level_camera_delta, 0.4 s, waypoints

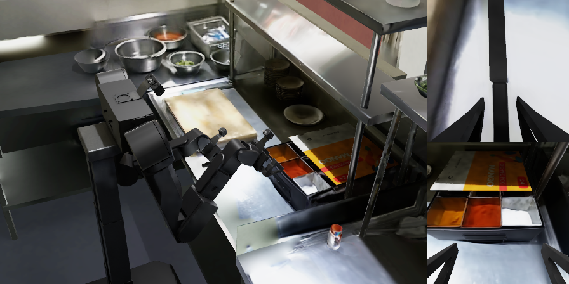R 212 1047 1409, 78 52 35, 40 0 -91, 99. L 19 1231 1678, 48 82 31, 53 0 -84, 39. Base. Camera 1248, 0 56 83, 100 0 0

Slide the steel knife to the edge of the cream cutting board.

R500500500501501499500 L500500500500499499469 B500500500
